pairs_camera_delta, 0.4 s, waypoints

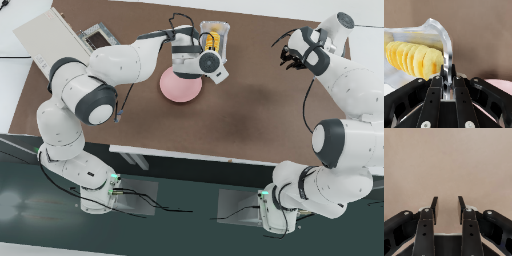R 414 -279 1187, -24 19 95, 84 54 10, 30. L 83 -303 1234, 7 -24 97, -13 96 25, 11. Camera 1166, 1 -32 -95

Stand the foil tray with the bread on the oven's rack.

R: position x=+0 y=+0 z=+0 rotation rx=+0.0 ry=-0.1 rz=+0.0 grip=-1 | L: position x=-119 y=-46 z=-10 rotation rx=+0.8 ry=-9.5 rz=-26.4 grip=-1
